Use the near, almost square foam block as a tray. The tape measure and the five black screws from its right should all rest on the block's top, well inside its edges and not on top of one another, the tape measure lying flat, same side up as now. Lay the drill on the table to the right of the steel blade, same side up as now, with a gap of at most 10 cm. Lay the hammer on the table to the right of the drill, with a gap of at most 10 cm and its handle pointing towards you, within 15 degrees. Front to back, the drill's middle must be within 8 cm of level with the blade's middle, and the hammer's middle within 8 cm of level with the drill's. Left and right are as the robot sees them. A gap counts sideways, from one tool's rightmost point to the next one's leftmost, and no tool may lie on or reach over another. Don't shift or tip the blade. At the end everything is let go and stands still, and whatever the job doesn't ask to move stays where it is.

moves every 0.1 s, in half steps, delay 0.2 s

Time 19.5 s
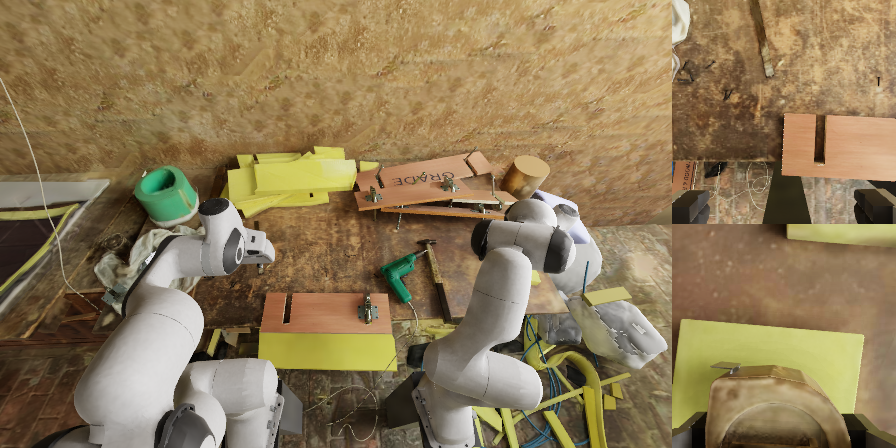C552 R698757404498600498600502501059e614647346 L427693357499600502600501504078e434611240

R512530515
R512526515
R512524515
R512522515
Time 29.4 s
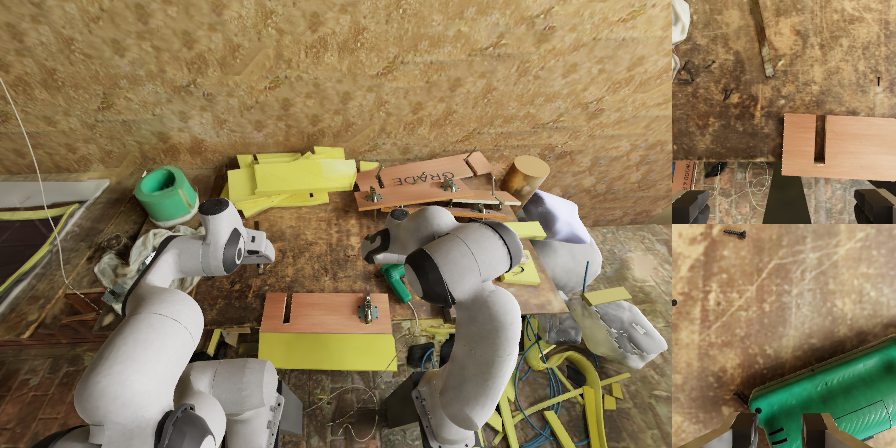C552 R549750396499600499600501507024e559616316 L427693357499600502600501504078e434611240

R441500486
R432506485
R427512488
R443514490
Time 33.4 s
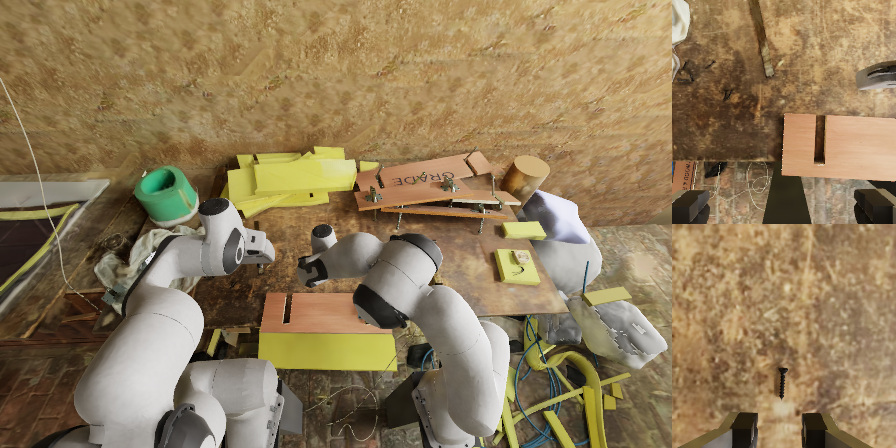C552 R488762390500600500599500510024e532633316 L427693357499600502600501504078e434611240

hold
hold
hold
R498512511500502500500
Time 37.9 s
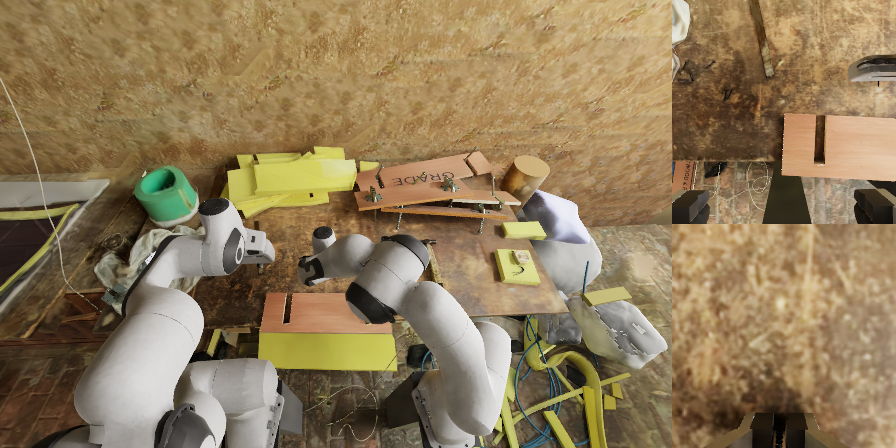C552 R487772395499600500600501505006e528641321 L427693357499600502600501504078e434611240

R503462501
R504466499
R506472493
R508476493
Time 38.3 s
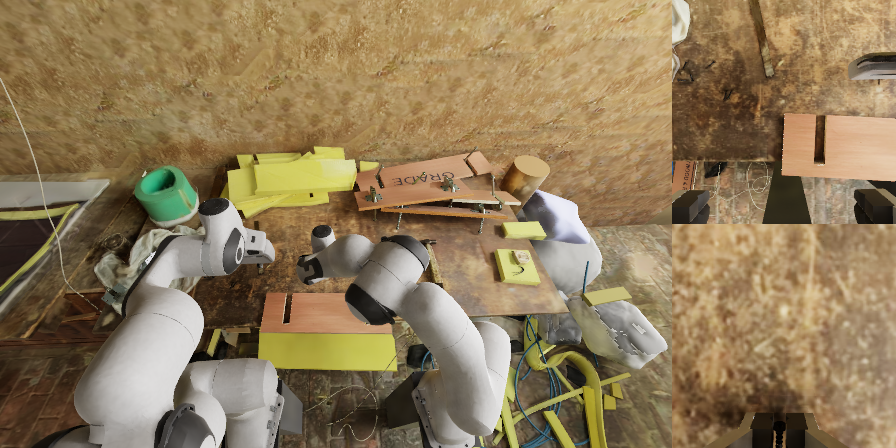C552 R486770396500600500600500506007e528640320 L427693357499600502600501504078e434611240

R508478493
R508480493
R508484493
R510490492
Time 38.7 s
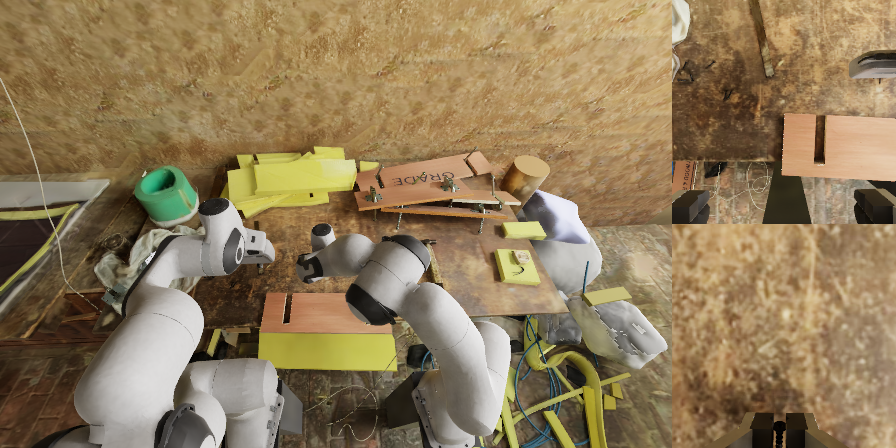C552 R486768396499600499600501505007e529639320 L427693357499600502600501504078e434611240

R510498492
R506502493
R503502497
hold
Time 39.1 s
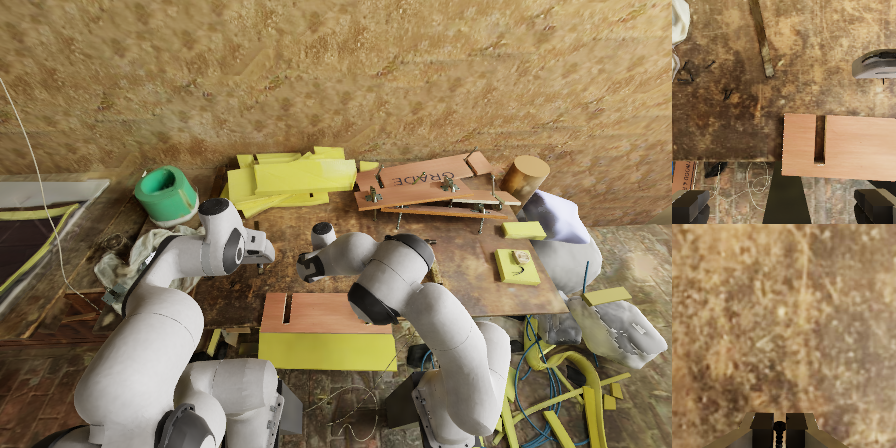C552 R487766395500600499600500505007e530638319 L427693357499600502600501504078e434611240

R497502503
R497500503
R497500503
R497500503
R497500503
R497502503
hold
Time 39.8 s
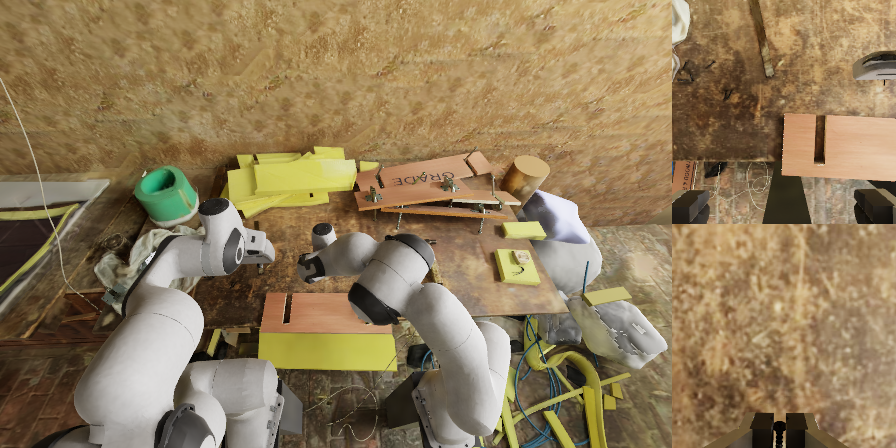C552 R488767394500600499600500505007e530637319 L427693357499600502600501504078e434611240

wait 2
R524488501
R548472503
R574458502500502500500
R592448499
R578454496
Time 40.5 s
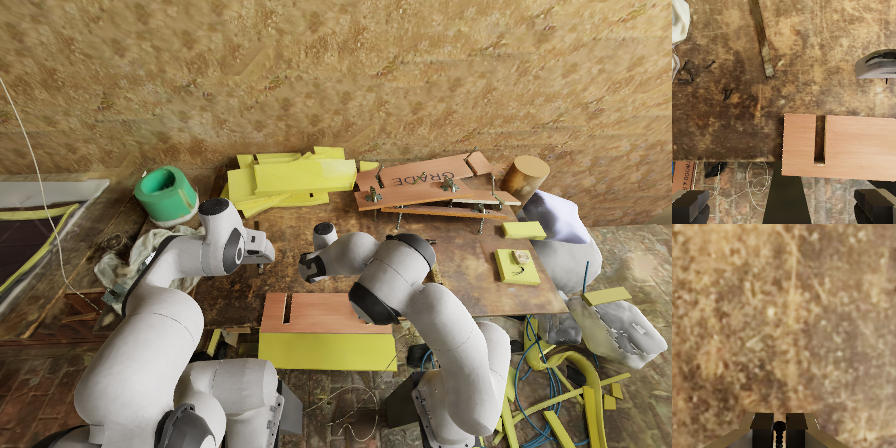C552 R491765396501600500600499504007e531636319 L427693357499600502600501504078e434611240

R581456492
R584460491
R567470491
R576470490499498503500
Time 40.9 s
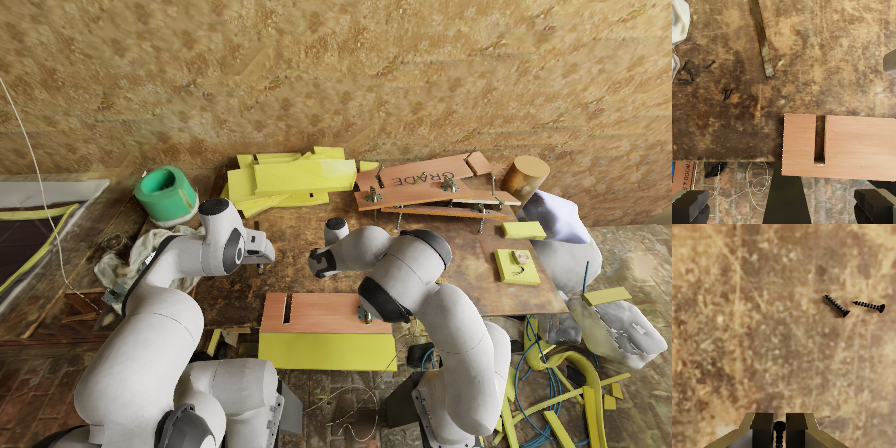C552 R502759396501600500600499502007e537629317 L427693357499600502600501504078e434611240

R581470492
R568476493
R577474494
R583474494
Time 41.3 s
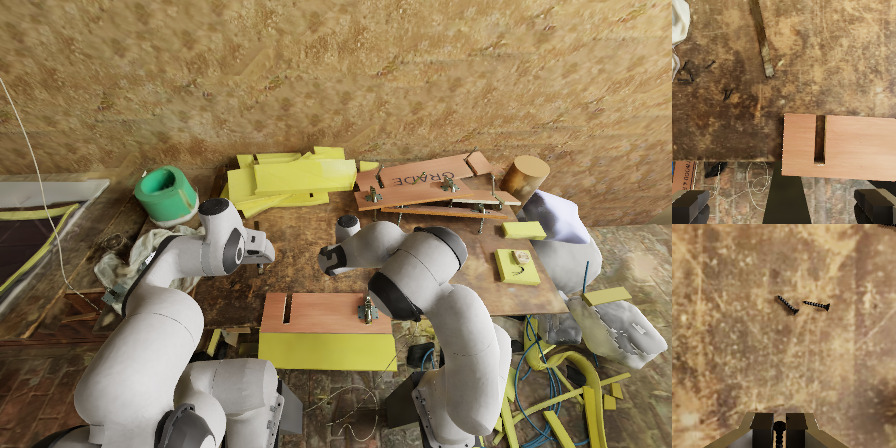C552 R513755395501600500600499502007e542625316 L427693357499600502600501504078e434611240

R569478495
R577480494499498503500
R583480494
R568484493
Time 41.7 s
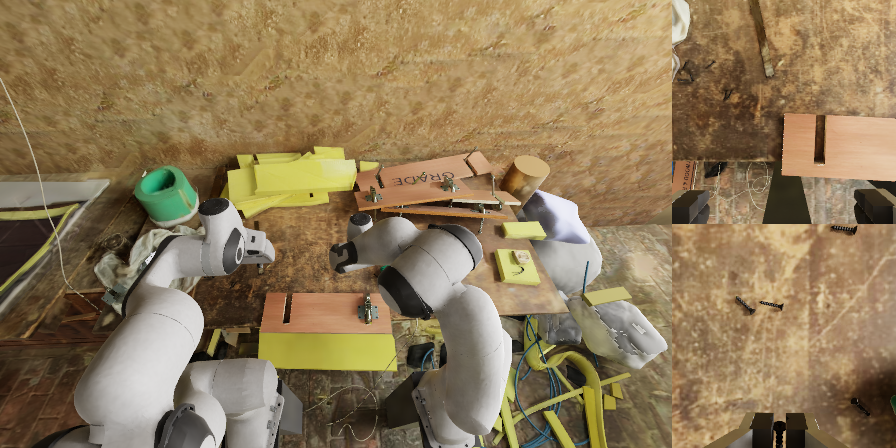C552 R523753395501600500600499501007e547621316 L427693357499600502600501504078e434611240

R577484494
R583484494
R569486495
R577486494500498504500
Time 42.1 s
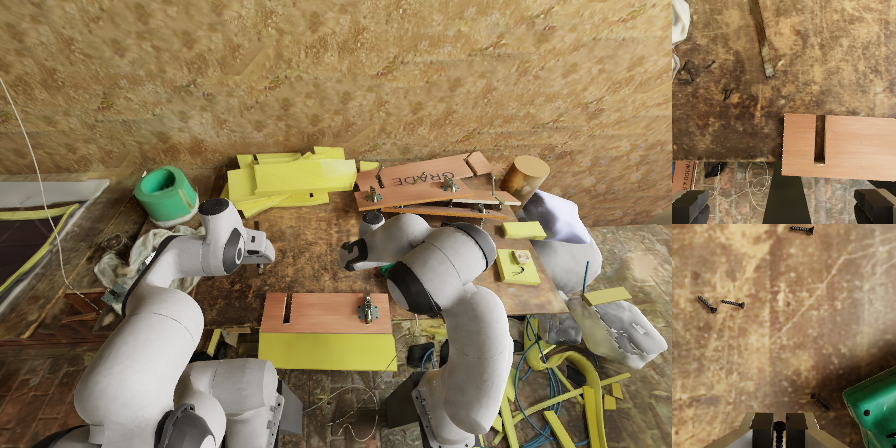C552 R533752395501600500600499501007e551619315 L427693357499600502600501504078e434611240

R584488495
R569490495
R576490496
R581490494499498503500
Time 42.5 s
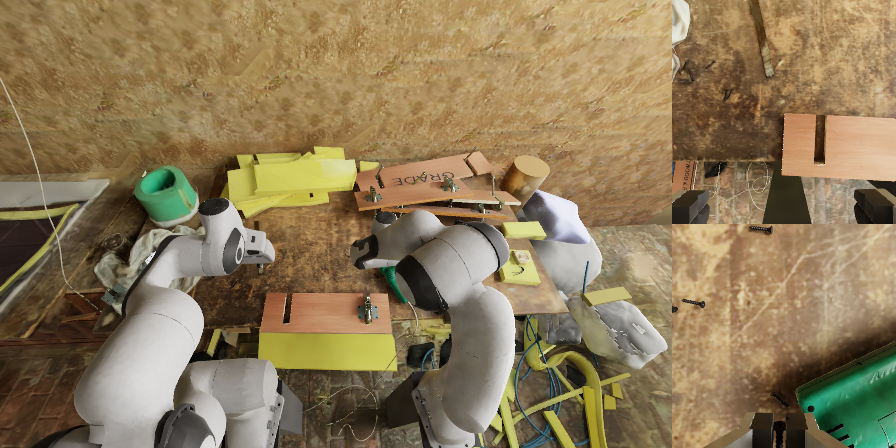C552 R545751395501600500600499500007e555617316 L427693357499600502600501504078e434611240

R567490496
R575490495
R582490496501498504500
R567492496
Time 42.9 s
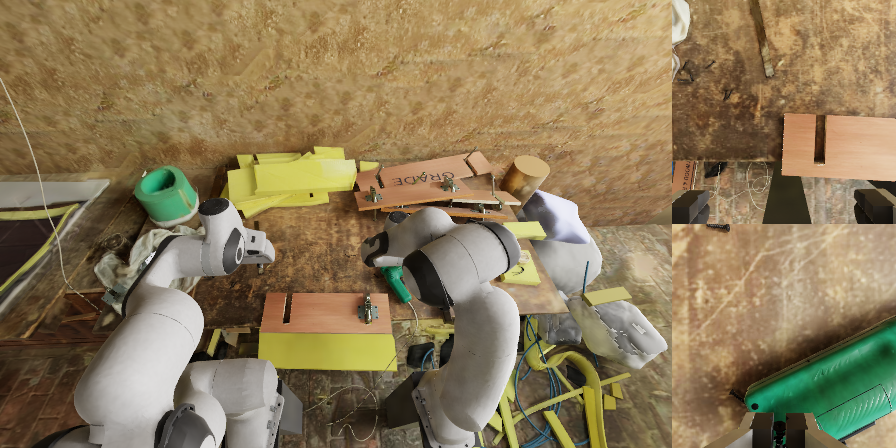C552 R555751394501600499600499499007e559616316 L427693357499600502600501504078e434611240

R575492495
R581492494
R565490496
R574490497
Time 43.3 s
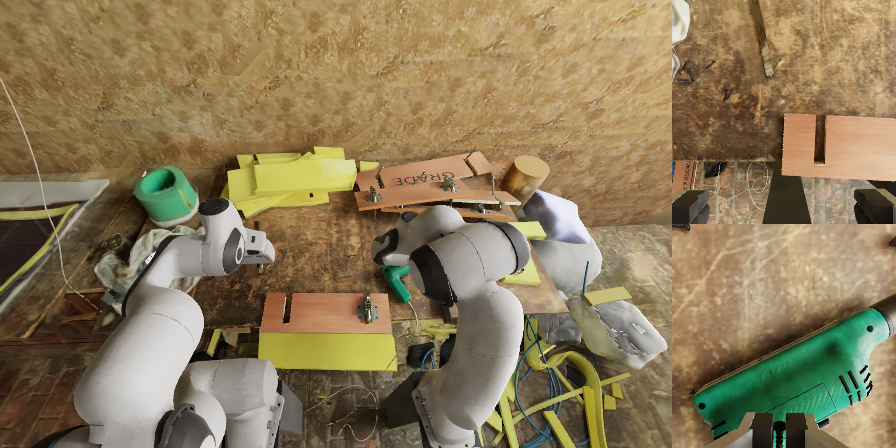C552 R566751394502600499600498499007e563615317 L427693357499600502600501504078e434611240

R580490497501500504500
R565492496
R573492495
R580492495
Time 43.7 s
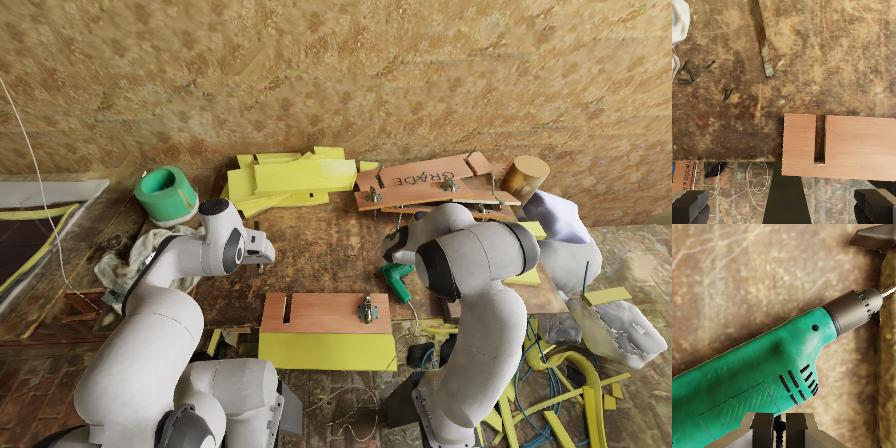C552 R577751394502600499600498498007e566615318 L427693357499600502600501504078e434611240

R565492496
R574492497
R578492498
R563492497502500506500
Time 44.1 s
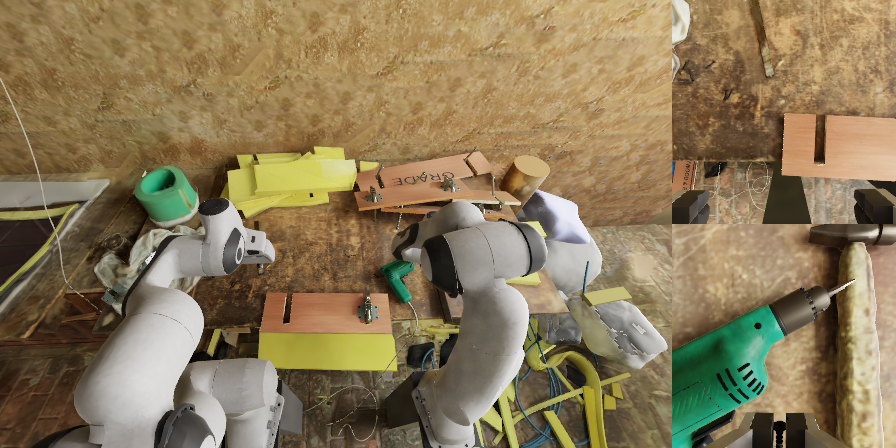C552 R587751393502600499600498498007e569614319 L427693357499600502600501504078e434611240

R571492496502500506500
R578492498502502506500
R562494500502500506500
R571494500502500506500
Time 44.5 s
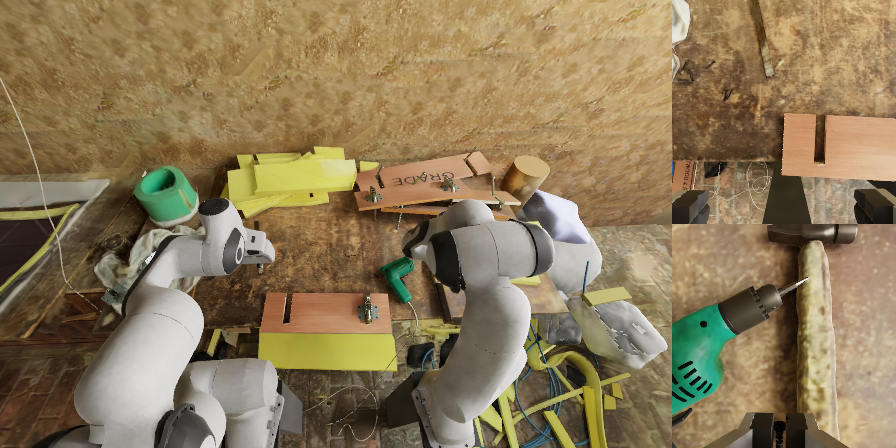C552 R598751393503600499600497498007e573614320 L427693357499600502600501504078e434611240

R578494502502500506500
R564494505502502506500
R574496508502502506500
R579496510500502506500
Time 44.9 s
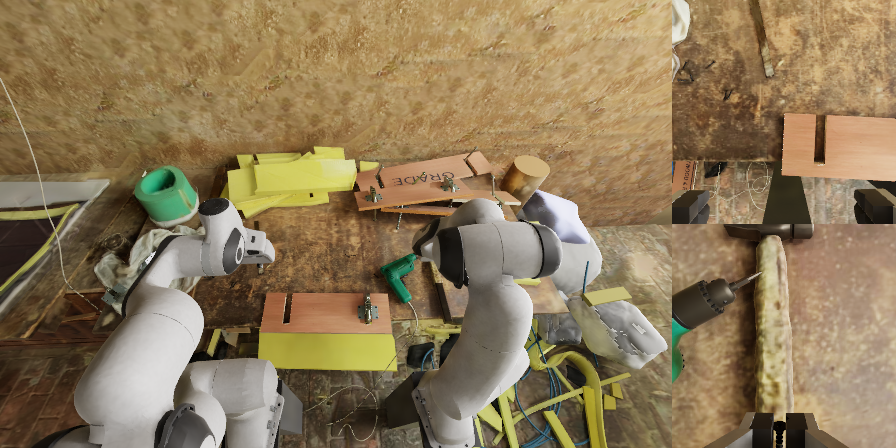C552 R608750391503600499600497497007e576614321 L427693357499600502600501504078e434611240

R564498512500500506500
R575502512
R583504511
R569508512
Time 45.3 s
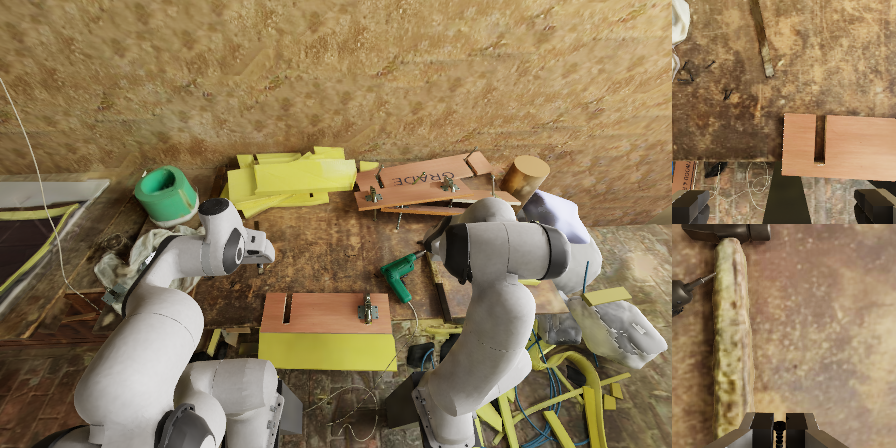C552 R618749391502600500600498496007e580614321 L427693357499600502600501504078e434611240

R578510513
R586514512497502503500
R572514513
R580516514
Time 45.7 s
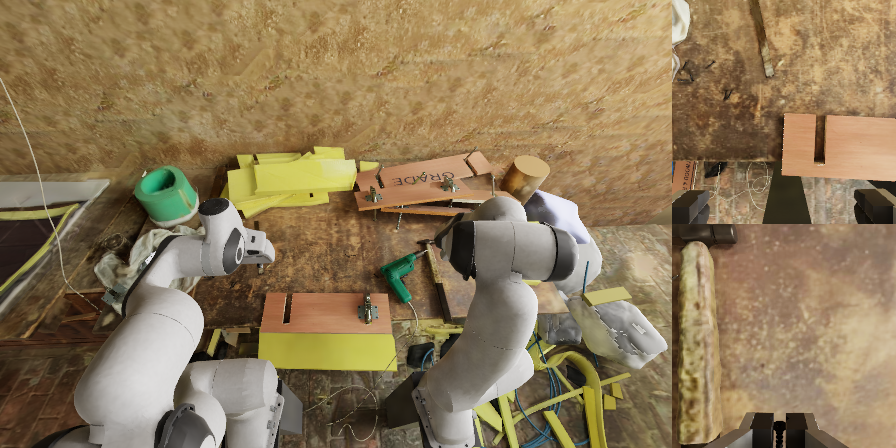C552 R628748390501600501600499496007e583615322 L427693357499600502600501504078e434611240

R589516513
R574516514
R582516513
R589516513499500503500
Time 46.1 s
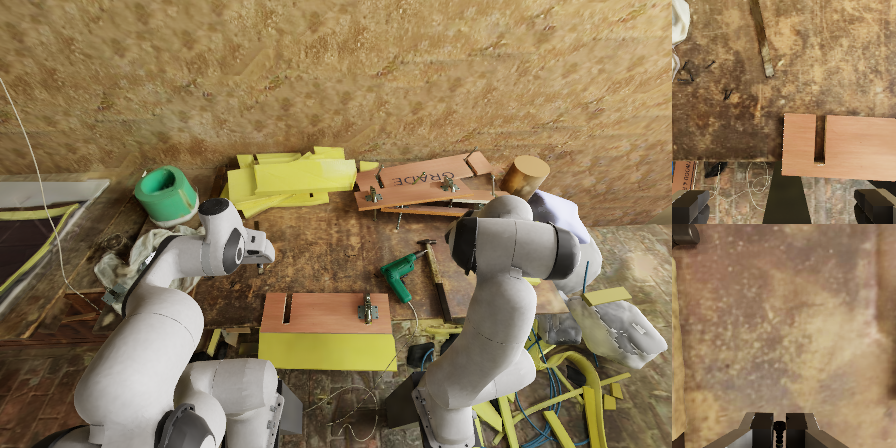C552 R639748390501600500600499495007e586617325 L427693357499600502600501504078e434611240

R572516515
R580516514
R587518514498502505500
R572518515
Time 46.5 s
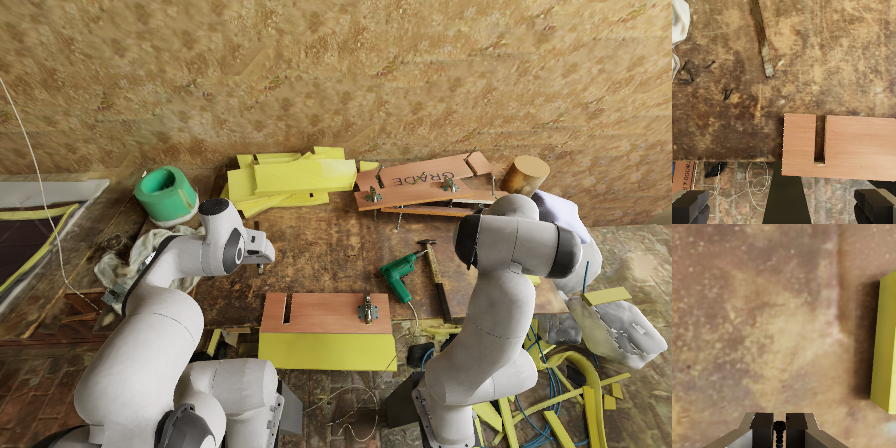C552 R651748390502600500600498494007e590619328 L427693357499600502600501504078e434611240

R580518514
R587518516
R570520516
R579520517
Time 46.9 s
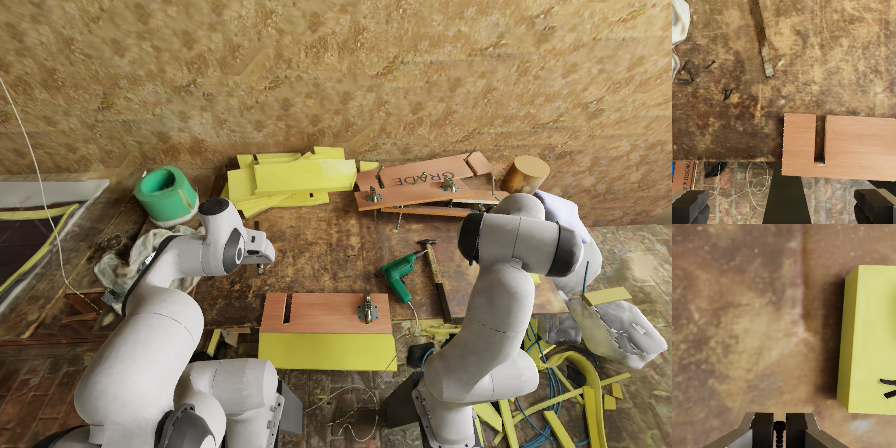C552 R660748390502600499600498493007e593621330 L427693357499600502600501504078e434611240

R586520516
R570520516
R579522517
R586524516502500506500
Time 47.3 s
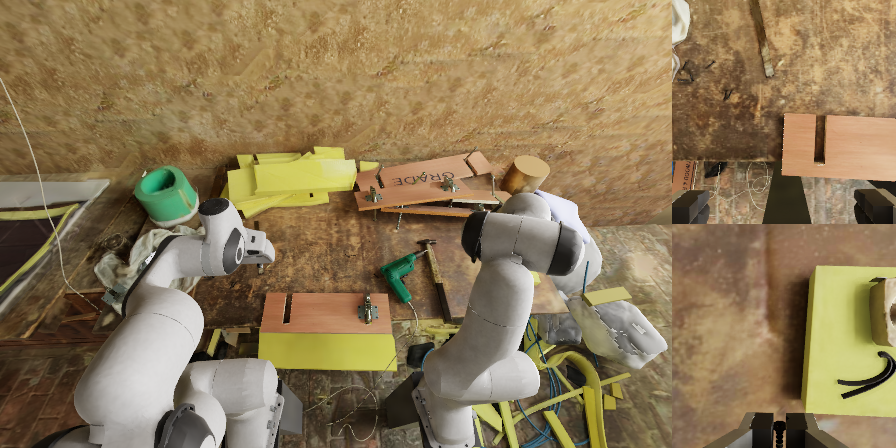C552 R671747389502600499600498493007e597624333 L427693357499600502600501504078e434611240

R571524518502500506500
R579528517502500506500
R586530516500500506500
R571528518500498506500
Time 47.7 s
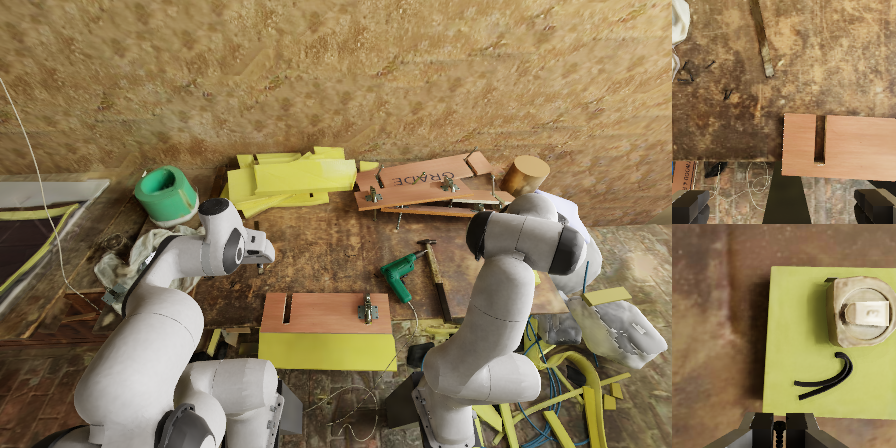C552 R683748389503600499600497492007e602628336 L427693357499600502600501504078e434611240

R579534517503498507500
R584538519503498507500
R569536518503498507500
R569546516503498507500
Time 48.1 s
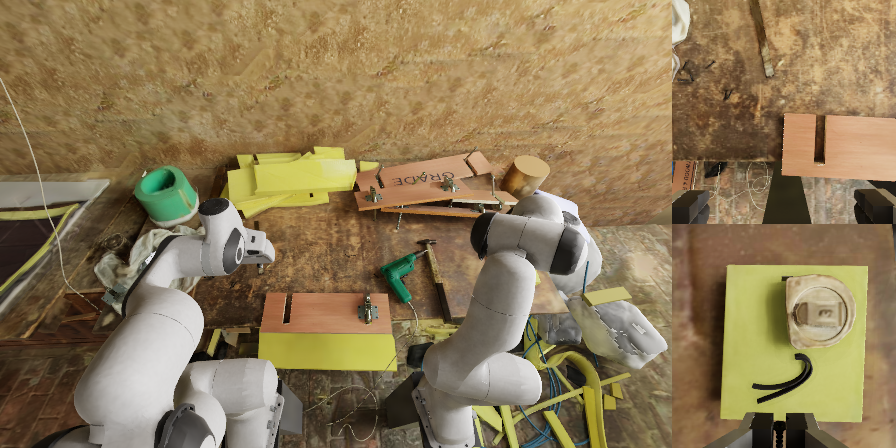C552 R692749389502600498600497491007e607632338 L427693357499600502600501504078e434611240

R562552517503498507500
R557554519505496507500
R546548519505496507500
R534548517505496507500
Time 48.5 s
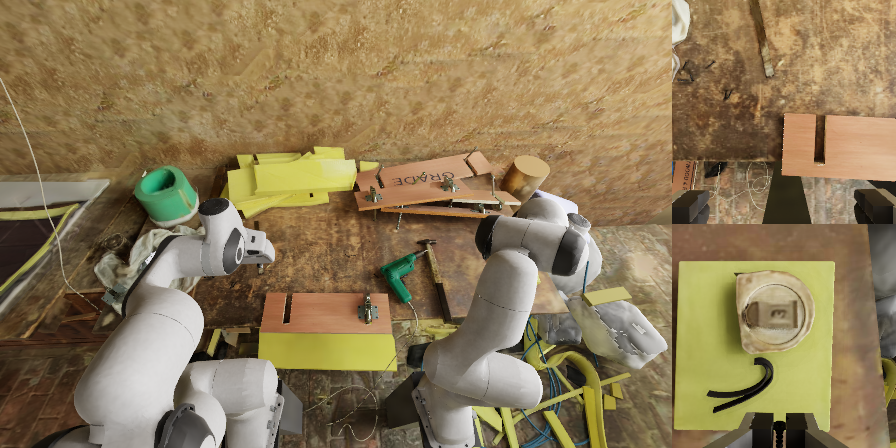C552 R700752389502600498600497491007e612637340 L427693357499600502600501504078e434611240

R524546517505498507500
R517546517505498507500
R515544516505496507500
R515542516505496507500
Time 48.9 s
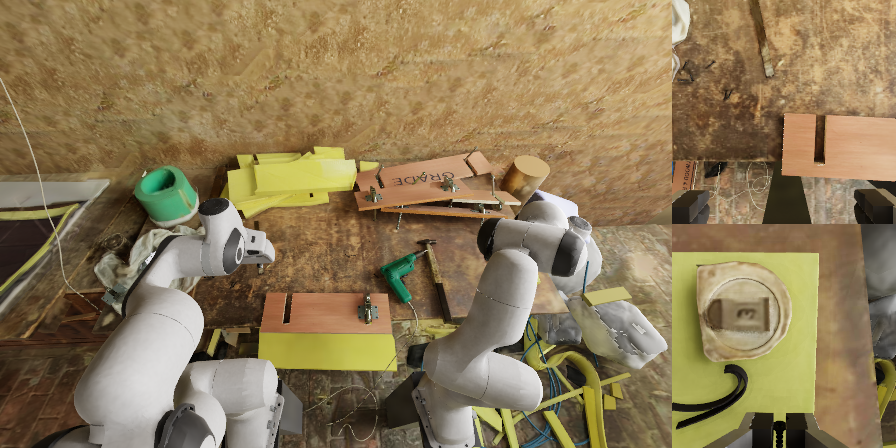C552 R703757389502600497600498491007e615642342 L427693357499600502600501504078e434611240

R514540514505496507500
R514538514506498504500
R511532511506498504500
R507526508506498504500
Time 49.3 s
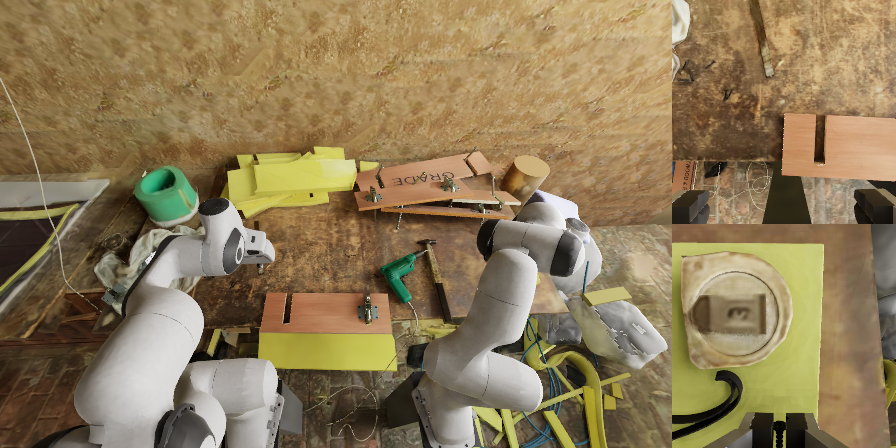C552 R704760389502600497600498491007e616644343 L427693357499600502600501504078e434611240

R507522508506498504500
R508520510508498503500
R508520510508498503500
R508520510506498504500
R510520509506498504500
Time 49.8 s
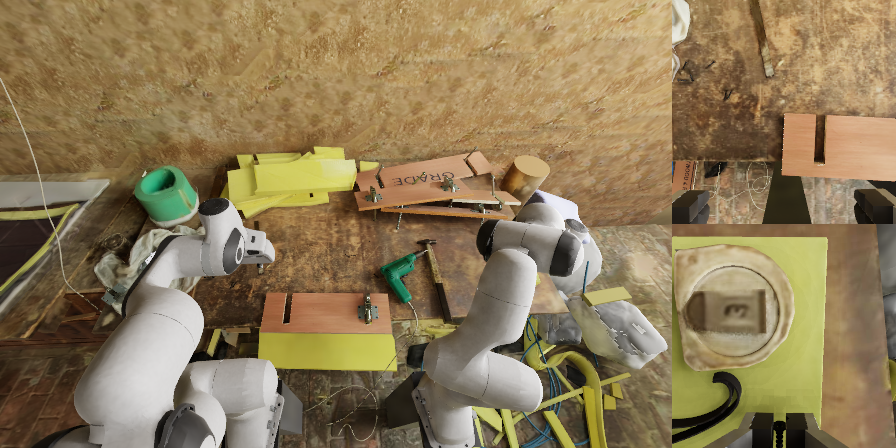C552 R703761389501600497600498491007e616644343 L427693357499600502600501504078e434611240

R509520507506498504500
R509518507505498502500
R509514507
R507508506
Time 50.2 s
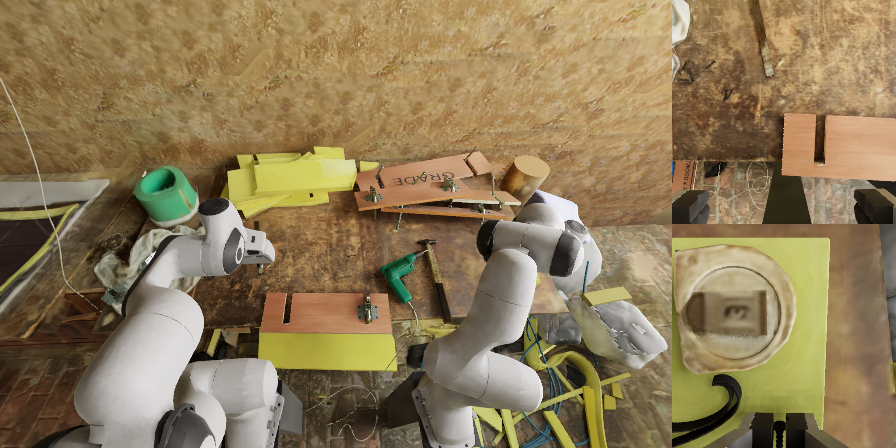C552 R704762389500600499600500491007e617645344 L427693357499600502600501504078e434611240

R504504505
hold
hold
R498496501
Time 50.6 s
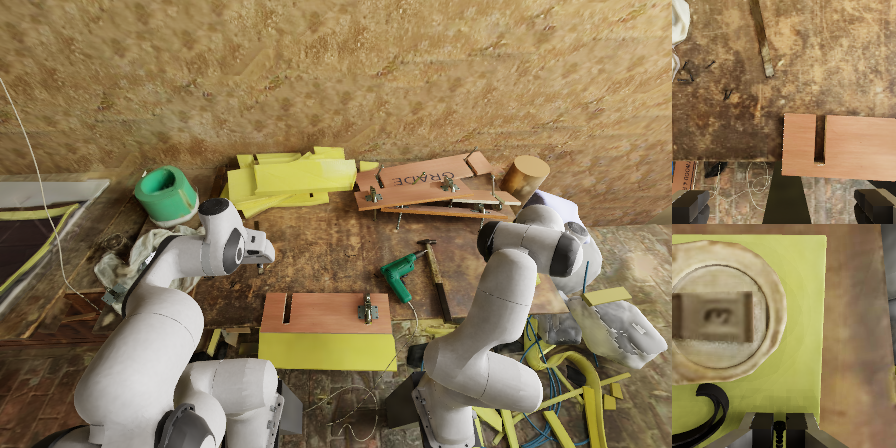C552 R705764390500600499600500492007e618647344 L427693357499600502600501504078e434611240

R497496499
R497496499
R497498499
R497498499
R497498499
R497498499
R497498499
R497498499501500502514
R497498499501500502509
R497498499
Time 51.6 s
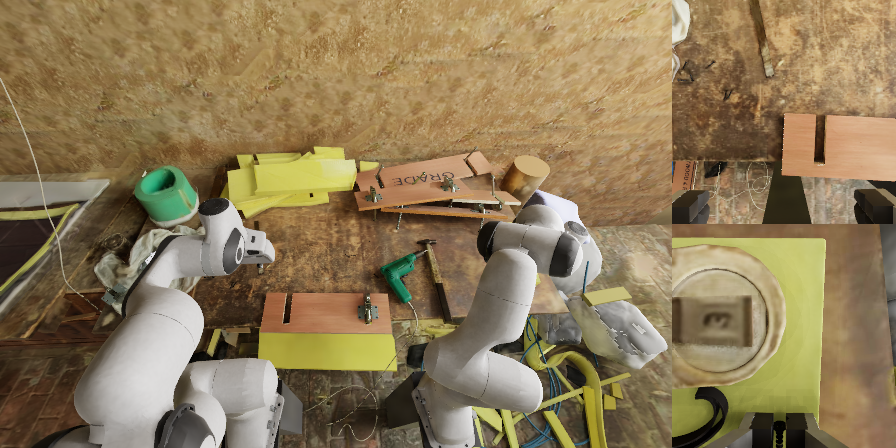C552 R705764390500600499600500492015e618647344 L427693357499600502600501505078e434611240

R497498499
R497498499
R497498499
R497498499
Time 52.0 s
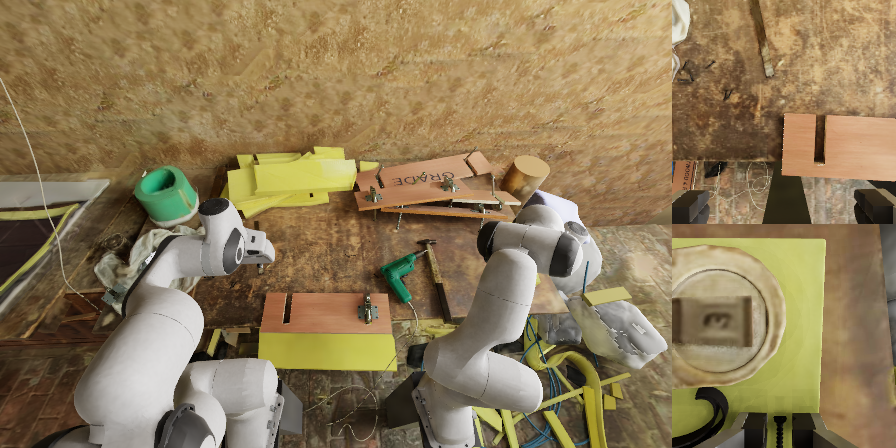C552 R705764390500600499600500492014e617647344 L427693357499600502600501505078e434611240

R497498499
R493472498
R487446499
R464432501
R442428501
R418440498495494498500
R400454496493488498500
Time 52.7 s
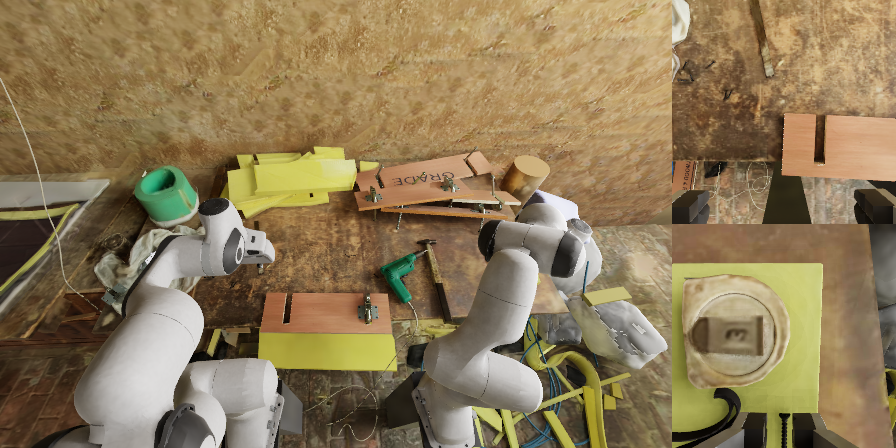C552 R703757393499600502600502492014e615643342 L427693357499600502600501505078e434611240

R393470494492484497500
R396478491492480495500
R401482489493478492510
R403486488495476491510
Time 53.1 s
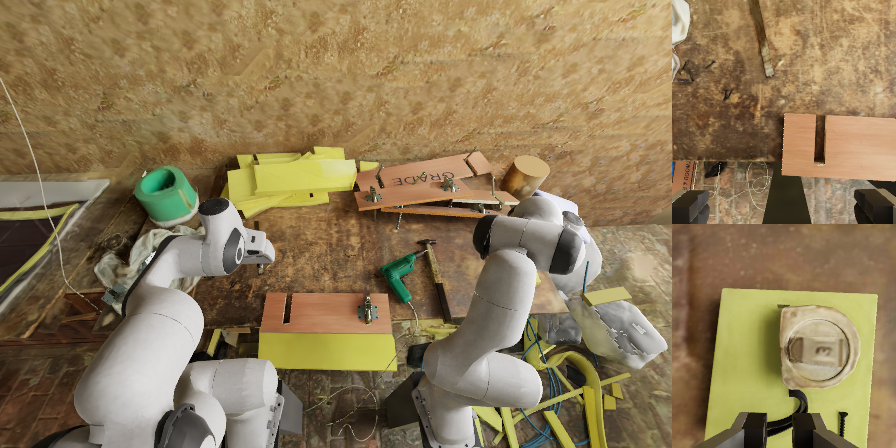C552 R688752395496600502600504499014e608635340 L427693357499600502600501505078e434611240

R406486489495474491506
R407488491495474493500
R405488494495474493500
R406490496497474493500
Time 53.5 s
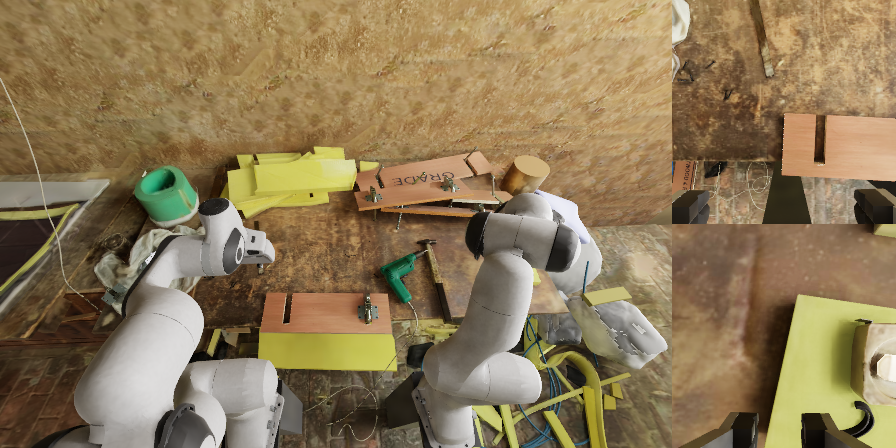C552 R674751397497600501599503510023e601630338 L427693357499600502600501505078e434611240

R404490496497474493500
R404492496498472494500
R404492496498472494500
R407490497500472494500
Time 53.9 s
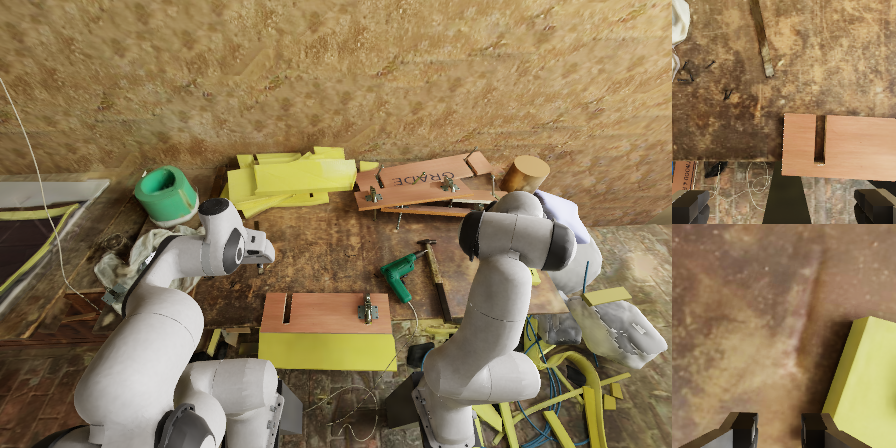C552 R658751399497600500597503524023e595626335 L427693357499600502600501505078e434611240

R407490497499474492500
R407490497499474492500
R405490498500474494500
R406490500500474494500
